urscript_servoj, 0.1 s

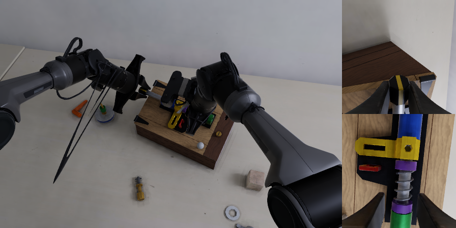R joints 32 120 -101 -4 55 -45, 435 -47 148, 35 14 -92, 92 -22 32, 33. L joints -13 120 -89 -30 35 -61, 495 117 123, 44 -41 -80, 79 -24 56, 20. Camera 9 -63 697, 59 12 -80, 20 -98 0
servoj([0.5547, 2.0897, -1.7604, -0.0729, 0.9557, -0.7841]) # right
rq_move(171) # right
servoj([-0.2323, 2.0978, -1.5583, -0.5309, 0.6183, -1.0726]) # left
rq_move(204) # left

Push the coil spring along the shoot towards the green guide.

servoj([0.5431, 2.0571, -1.7827, -0.0850, 0.9965, -0.7749]) # right
rq_move(173) # right
rq_move(208) # left
